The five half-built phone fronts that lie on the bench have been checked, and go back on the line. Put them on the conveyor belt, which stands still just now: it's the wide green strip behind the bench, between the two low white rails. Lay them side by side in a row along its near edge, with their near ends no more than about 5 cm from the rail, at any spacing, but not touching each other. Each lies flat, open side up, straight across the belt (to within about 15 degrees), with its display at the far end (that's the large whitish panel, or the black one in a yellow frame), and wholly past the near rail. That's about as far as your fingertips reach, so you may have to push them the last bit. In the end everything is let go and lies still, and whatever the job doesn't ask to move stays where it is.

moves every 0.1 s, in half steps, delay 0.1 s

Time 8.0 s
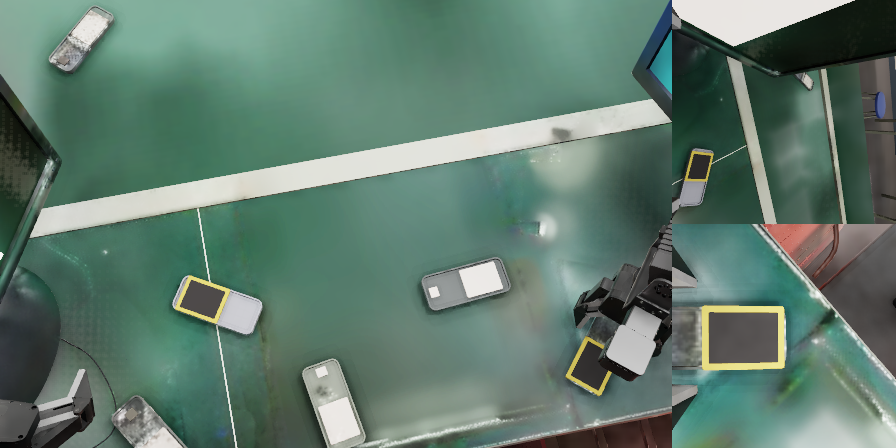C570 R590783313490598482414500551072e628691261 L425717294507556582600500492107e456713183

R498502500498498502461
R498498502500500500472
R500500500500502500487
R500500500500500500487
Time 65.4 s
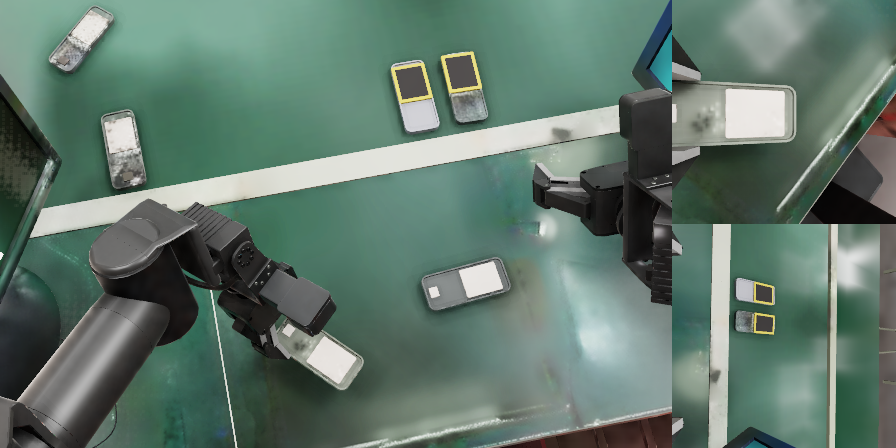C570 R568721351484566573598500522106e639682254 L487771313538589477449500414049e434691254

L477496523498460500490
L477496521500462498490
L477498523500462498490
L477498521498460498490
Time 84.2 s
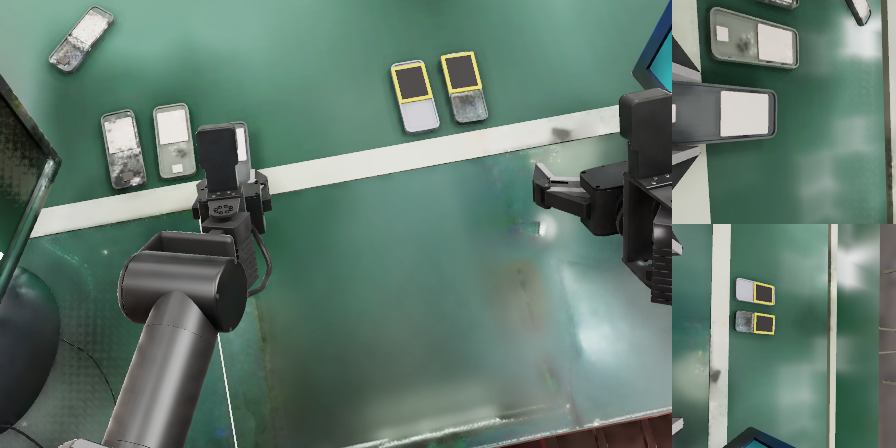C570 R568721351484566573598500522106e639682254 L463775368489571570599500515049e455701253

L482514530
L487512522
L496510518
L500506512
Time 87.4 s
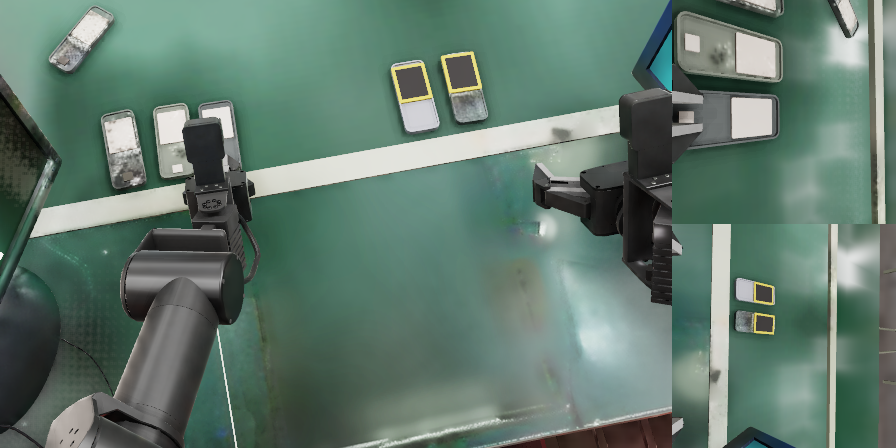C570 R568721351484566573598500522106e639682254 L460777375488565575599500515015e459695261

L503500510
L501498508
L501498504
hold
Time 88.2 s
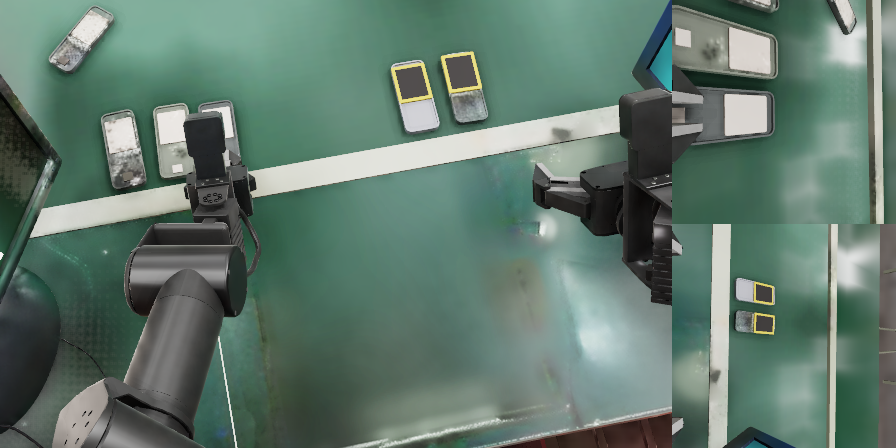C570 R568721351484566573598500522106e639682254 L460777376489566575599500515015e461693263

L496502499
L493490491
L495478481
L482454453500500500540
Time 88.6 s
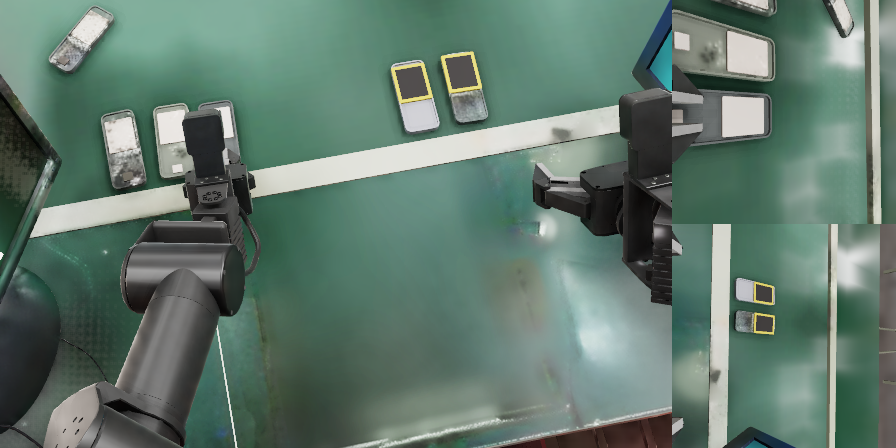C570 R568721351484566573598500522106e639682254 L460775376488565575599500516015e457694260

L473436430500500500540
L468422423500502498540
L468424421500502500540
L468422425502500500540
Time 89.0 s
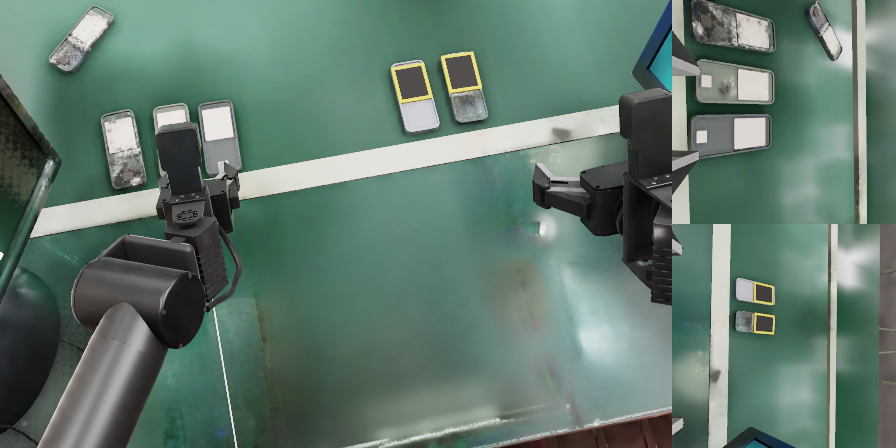C570 R568721351484566573598500522106e639682254 L454759361488565575599500516070e435700243

L472424426500500500536
L470424425500502500521
L472422427500502500509
L468422425
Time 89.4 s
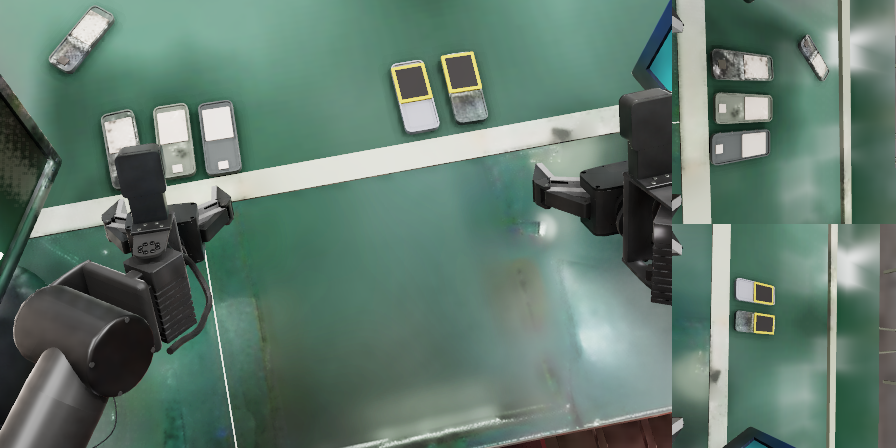C570 R568721351484566573598500522106e639682254 L448742347488566575599500516106e422698229

L470422427e458484438
L470422427e462482438
L472424427
L474438440
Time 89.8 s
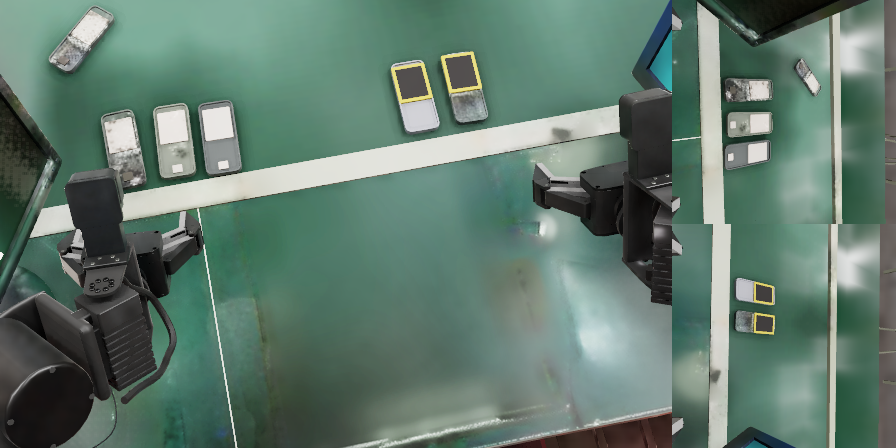C570 R568721351484566573598500522106e639682254 L443725332489566575599499516106e413693218

L478450453
L490476472
L495496491
L503504496
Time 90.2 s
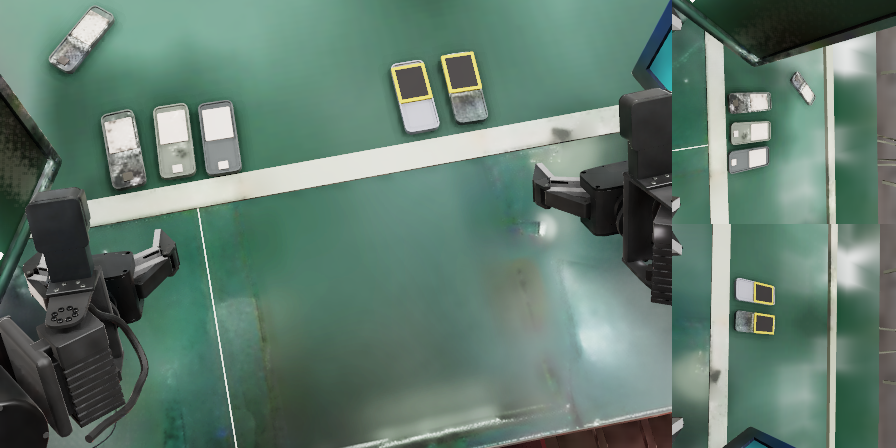C570 R568721351484566573598500522106e639682254 L440719326488565575599500516106e409689213

hold
hold
hold
hold
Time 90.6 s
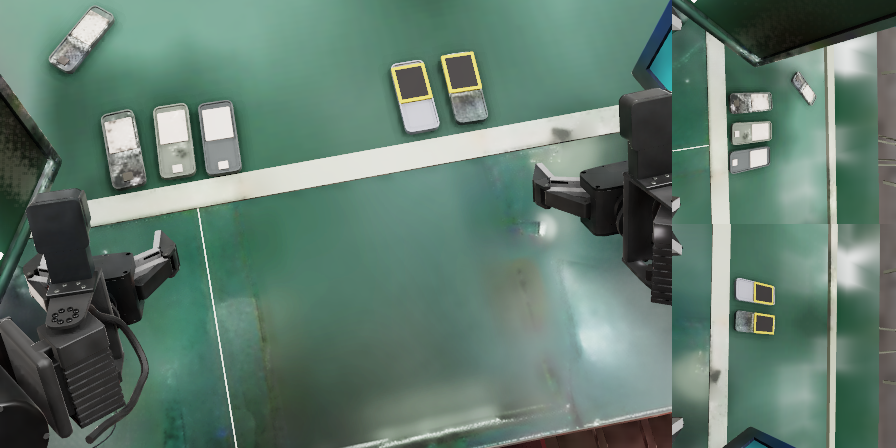C570 R568721351484566573598500522106e639682254 L440719326488565575599500516106e409689213

hold
hold
hold
hold
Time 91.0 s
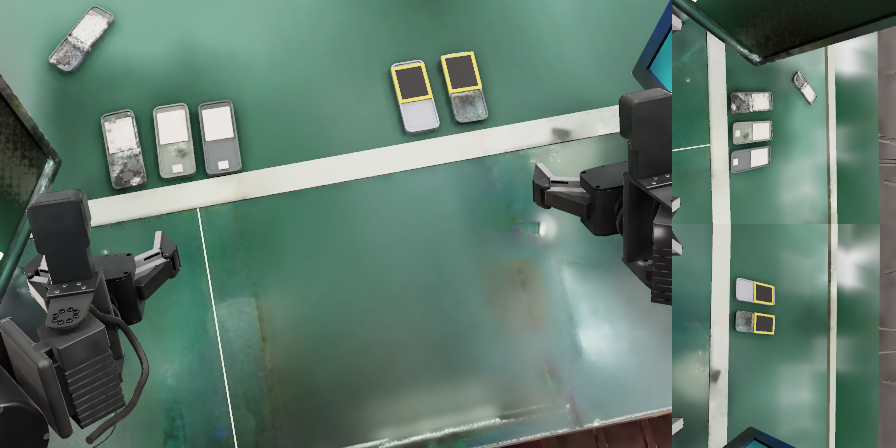C570 R568721351484566573598500522106e639682254 L440719326488566575599500516106e409689213

hold
hold
hold
hold
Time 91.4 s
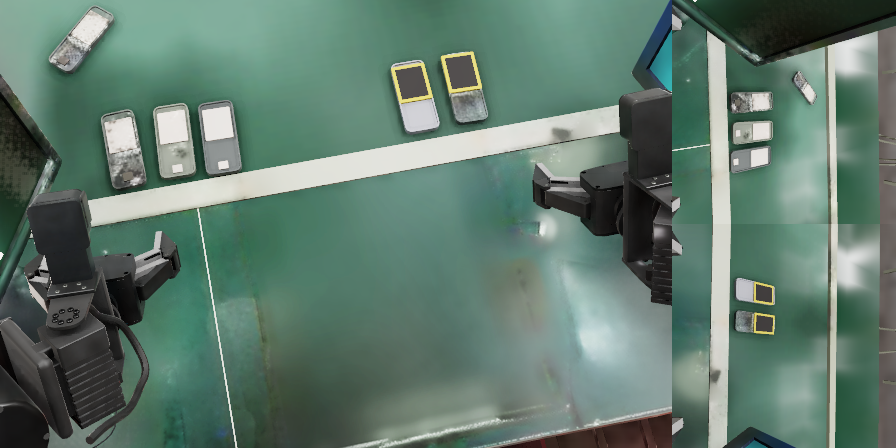C570 R568721351484566573598500522106e639682254 L440719326488566575599500516106e409689213

done
